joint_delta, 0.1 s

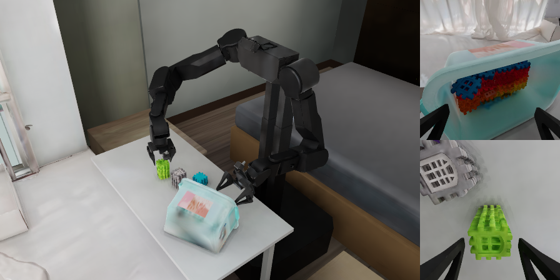R joints -64 21 85 -70 -63 26 76, 484 -84 88, 1 1 -100, 97 -24 0, 68. L joints -9 -13 10 111 14 -5 -32, 414 296 139, 94 -1 -33, -2 -100 -2, 99. Camera 1037 1097 1081, -47 -68 -56, -83 56 0

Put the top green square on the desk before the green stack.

R493500510499493500498501
